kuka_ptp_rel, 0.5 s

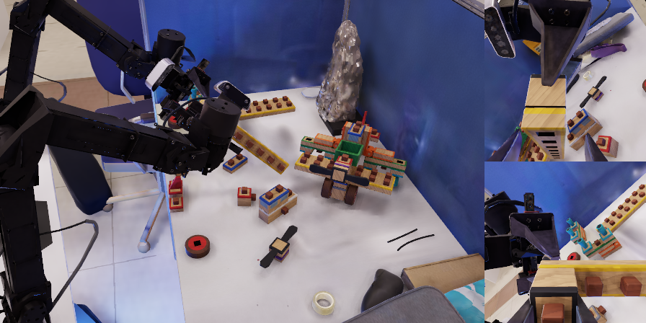R joints 11 98 64 15 -58 23, 407 -63 228, 30 94 -19, 68 -35 -64, 31. L joints -18 111 71 28 60 58, 414 -7 212, 15 -99 -8, -71 -5 -70, 50. Camera 161 -819 740, 31 71 -63, 92 -40 0

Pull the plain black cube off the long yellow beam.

R: GRIP(0.0)
L: PTP_REL {A1 -1.16, A2 1.09, A3 1.43, A4 -0.36, A5 -0.97, A6 -0.44}
L: GRIP(45.7)
